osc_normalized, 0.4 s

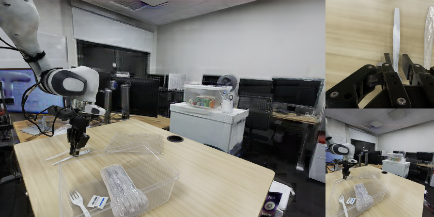R 407 31 19, -25 0 -97, -1 100 0, 23. Camera 141 -597 353, 79 57 -22, 59 -80 5

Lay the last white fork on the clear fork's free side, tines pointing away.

[-0.007, -0.016, 0.105, -0.002, -0.004, 0.015, 0.47]
